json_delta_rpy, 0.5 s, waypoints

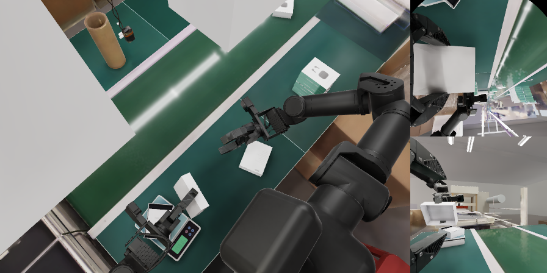R 327 -164 200, 35 94 1, 1 1 -100, 108. L 285 2 169, 11 -91 -41, -11 -42 90, 93. Camera 166 59 1075, 24 -25 -94, -72 -69 0

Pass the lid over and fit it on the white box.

{"right": {"position": {"x": -10.7, "y": -48.0, "z": -0.8}, "rotation": {"roll": -0.8, "pitch": 0.5, "yaw": 0.0}}, "left": {"position": {"x": -15.3, "y": 71.8, "z": -17.2}, "rotation": {"roll": 34.0, "pitch": -9.0, "yaw": -21.8}, "grip": 0.83}}
